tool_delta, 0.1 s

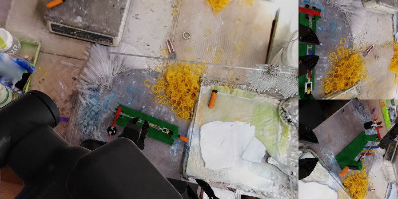R 163 1118 -136, -48 57 66, 81 0 59, 29. L -32 1079 87, 26 73 64, 93 -1 -36, 22. Camera 1229, 0 99 16, 100 0 0

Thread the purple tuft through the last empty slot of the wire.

R500500500500500500501 L512465476500490500508
